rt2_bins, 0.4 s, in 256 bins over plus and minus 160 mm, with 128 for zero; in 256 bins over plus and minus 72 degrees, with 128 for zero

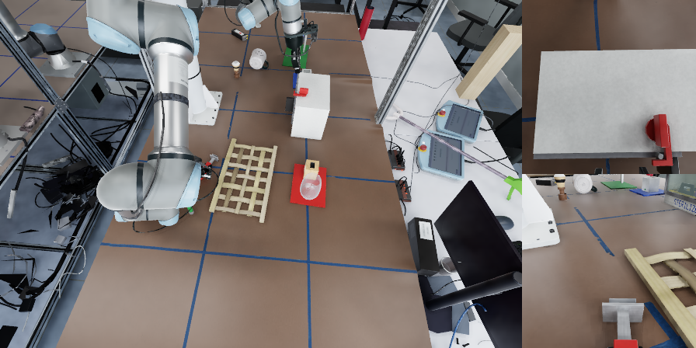R 134 -409 17, 31 78 -54, 93 -37 0, 21. L 517 -29 294, 23 -2 -97, -8 -100 0, 35. Camera 422 -1125 1014, -3 57 -82, 100 8 1

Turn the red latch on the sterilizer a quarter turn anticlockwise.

0 128 128 128 128 128 128 255 128 112 130 128 127 128 153
